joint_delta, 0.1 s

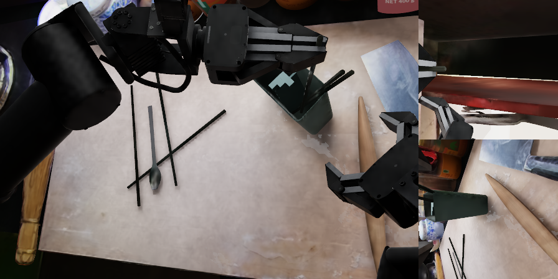R joints 39 -15 1 -148 -162 -47 -47, 281 -156 174, 54 54 -64, -71 70 -1, 81. L joints -28 30 -52 -105 29 21 -40, 374 -108 262, -1 -96 -27, -100 0 3, 6. Camera 144 -195 735, 23 39 -89, 9 -92 -37

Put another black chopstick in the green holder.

R500500500500500500500501 L504499497512495489497494
